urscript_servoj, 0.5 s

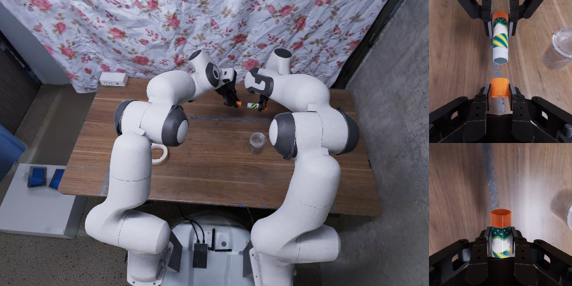R joints -2 27 6 -103 4 131 51, 653 -197 142, 1 10 -99, -100 10 0, 25. L joints -11 40 -9 -87 -39 128 57, 665 -79 142, -6 -59 -81, -100 10 0, 24. Camera -147 -16 1124, 50 3 -86, 6 -100 1
servoj([-0.0351, 0.4686, 0.0999, -1.8032, 0.0778, 2.2850, 0.8842]) # right
rq_move(181) # right
servoj([-0.1835, 0.7003, -0.1620, -1.5212, -0.6727, 2.2325, 1.0009]) # left
rq_move(182) # left

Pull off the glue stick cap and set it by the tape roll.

servoj([-0.0283, 0.5877, 0.0940, -1.8159, 0.0775, 2.4163, 0.8728]) # right
rq_move(254) # right
servoj([-0.0662, 0.5516, -0.1552, -1.7743, -0.7269, 2.2423, 1.1735]) # left
rq_move(254) # left
